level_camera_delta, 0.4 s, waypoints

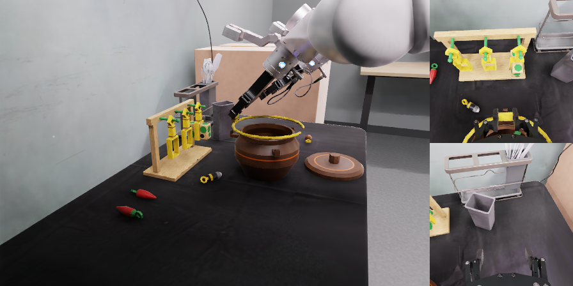R 163 204 935, -61 64 46, 58 -3 81, 70. L 51 211 750, -58 77 27, 42 0 91, 24. Camera 364, -1 37 93, 100 2 0

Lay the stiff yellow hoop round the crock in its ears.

R500500500500500500501 L503519500500500500476
